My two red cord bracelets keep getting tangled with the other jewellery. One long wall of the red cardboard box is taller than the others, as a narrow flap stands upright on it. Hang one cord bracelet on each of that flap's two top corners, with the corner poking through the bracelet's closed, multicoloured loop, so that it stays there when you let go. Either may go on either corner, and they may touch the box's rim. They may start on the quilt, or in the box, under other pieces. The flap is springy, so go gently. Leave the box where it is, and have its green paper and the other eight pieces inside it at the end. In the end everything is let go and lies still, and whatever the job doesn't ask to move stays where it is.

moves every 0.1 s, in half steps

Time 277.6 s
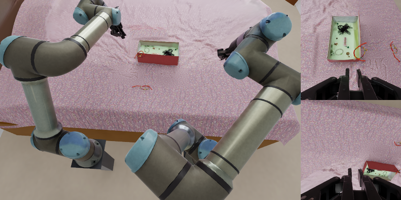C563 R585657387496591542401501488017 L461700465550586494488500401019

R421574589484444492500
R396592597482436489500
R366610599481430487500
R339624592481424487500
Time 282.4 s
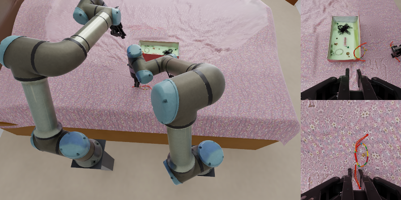C563 R483744401500600500500500400017 L461700465550586494488500401019

hold
R501504498
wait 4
R501504498
hold
hold
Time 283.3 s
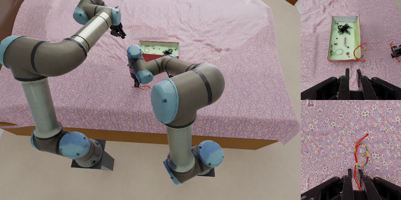C563 R483745401500600500500500400017 L461700465550586494488500401019

hold
hold
R500500500500500500482
R502500501500500500482
R502500501500500500483
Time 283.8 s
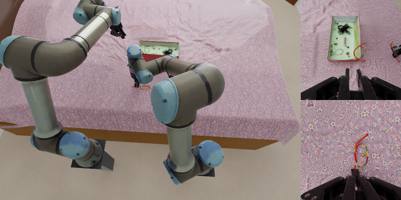C563 R483745401500600499500499400003 L461700465550586494488500401019

R502496501
R499496502
R500494500
R499494502
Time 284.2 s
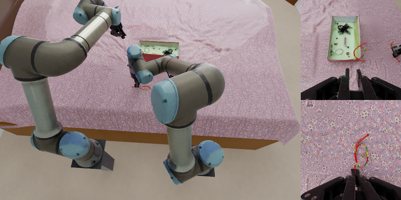C563 R483745401500600499500499400003 L461700465550586494488500401019

R499494502
R499496502
R499496502
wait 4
R510468509501500504497
R520438518502500509497
R546420537503500519497
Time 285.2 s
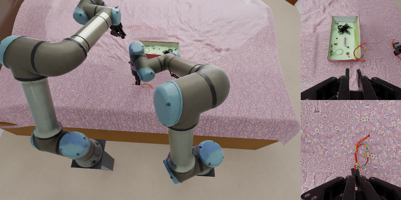C563 R485738403496600500501500400003 L461700465550586494488500401019

R562428549504500526497
R576432557503500530497
R575432559503502530497
R578434558503502530497
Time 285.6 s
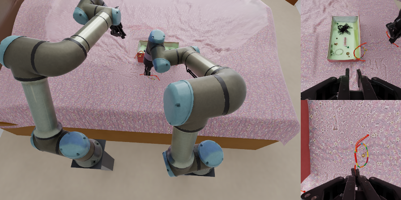C563 R497725412479598502500502400003 L461700465550586494488500401019

R575432559505502530497
R575432559505500530497
R575430561505500530497
R577430562503500530497
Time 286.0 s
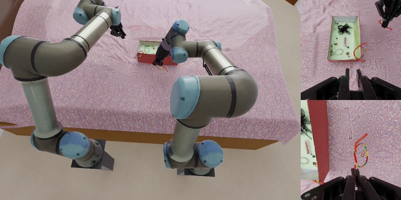C563 R510713423461592505500505400003 L461700465550586494488500401019

R575430559503500530497
R575430559505500530497
R575432559504502532497
R550460538501502521497
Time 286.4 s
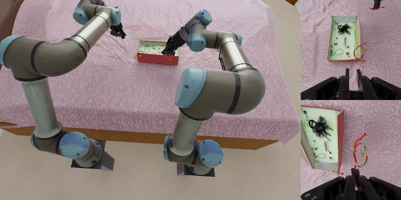C563 R523700433445583507498507400003 L461700465550586494488500401019

R525484517500502508497
R502504499
hold
hold
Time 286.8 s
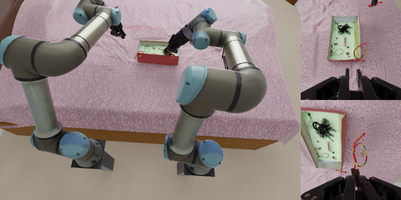C563 R524699434443582507498507400003 L461700465550586494488500401019

hold
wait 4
R535524532491512502497
R604572583474536504497
R640596605465548505497
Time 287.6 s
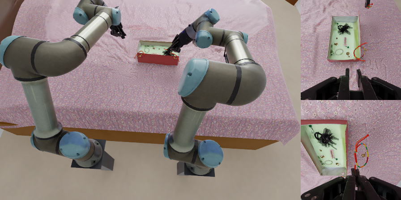C563 R534706442443582507486498401003 L461700465550586494488500401019

R598568567477534502497
R534524521492512500497
R504500501
hold
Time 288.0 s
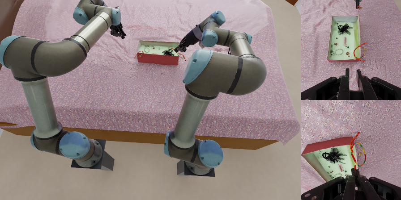C563 R542712447443582507476491403003 L461700465550586494488500401019

hold
hold
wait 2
R489508503
R467526506
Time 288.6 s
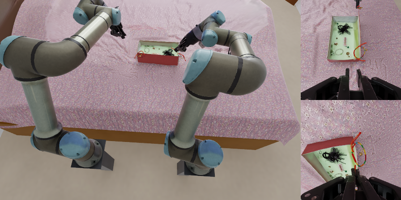C563 R541713448444582507476492403003 L461700465550586494488500401019

R457536507
R468530502
R488512499
R497504497
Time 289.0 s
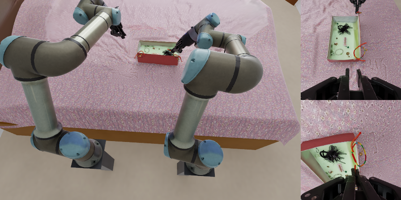C563 R537716449444582507476492403003 L461700465550586494488500401019

R497504497
R496504499
R496504499
hold
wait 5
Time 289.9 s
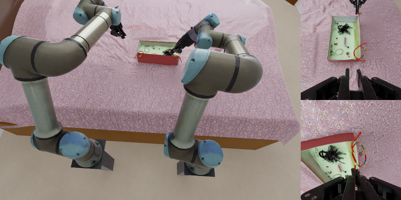C563 R537717448443582507476492403003 L461700465550586494488500401019

R500500500500500500514
R502500501500500500514
R502500501500500500514
hold
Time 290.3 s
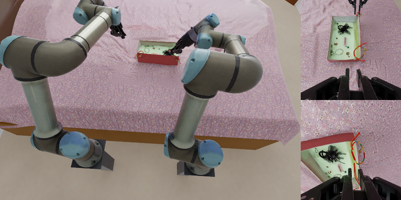C563 R537717448443582507476491403017 L461700465550586494488500401019

R513482499
R523466498
R534450497
R535448499
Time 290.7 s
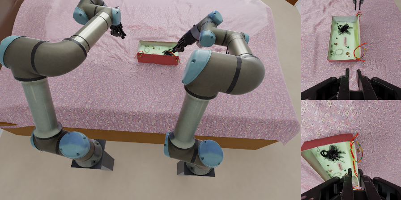C563 R540712448443582506476491403017 L461700465550586494488500401019

R535436499
R533426498
R532418498
R532416498
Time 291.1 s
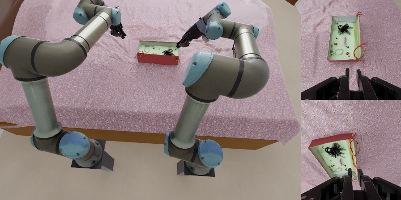C563 R544699447443582506476491403017 L461700465550586494488500401019

R523444500
R514472502
R504496501
R504498501
R504498501
R504498501
R504498499
R504498501
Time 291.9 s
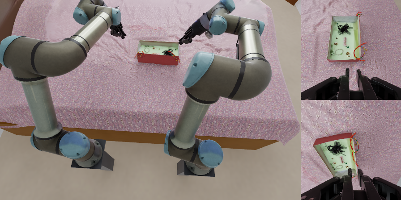C563 R547694447443582507476491403017 L461700465550586494488500401019

hold
hold
hold
hold
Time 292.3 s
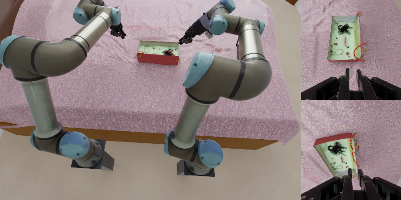C563 R547694447443582507476492403017 L461700465550586494488500401019

hold
hold
hold
hold
